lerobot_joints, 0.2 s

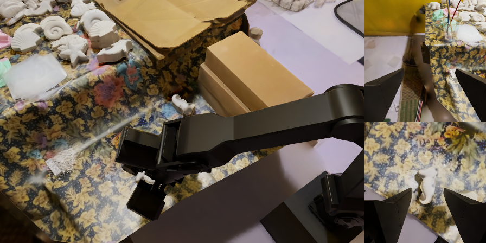R joints 52 101 67 -34 7 17, 262 -15 53, 32 20 -93, 54 -84 0, 53. L joints 1 71 73 -44 0 0, 355 315 262, 74 1 -67, 1 -100 -1, 86. Camera 57 42 617, 44 -28 -85, -54 -84 0
{"right_j1.pos": 51.5, "right_j2.pos": 101.1, "right_j3.pos": 66.8, "right_j4.pos": -34.4, "right_j5.pos": 7.2, "right_j6.pos": 17.4, "right_grip.pos": 62, "left_j1.pos": 1.0, "left_j2.pos": 71.2, "left_j3.pos": 73.1, "left_j4.pos": -44.2, "left_j5.pos": -0.1, "left_j6.pos": 0.4, "left_grip.pos": 100}

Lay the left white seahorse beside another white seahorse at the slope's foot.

{"right_j1.pos": 51.4, "right_j2.pos": 104.0, "right_j3.pos": 64.8, "right_j4.pos": -29.5, "right_j5.pos": 7.3, "right_j6.pos": 17.7, "right_grip.pos": 63, "left_j1.pos": 1.0, "left_j2.pos": 71.2, "left_j3.pos": 73.1, "left_j4.pos": -44.2, "left_j5.pos": -0.1, "left_j6.pos": 0.4, "left_grip.pos": 100}
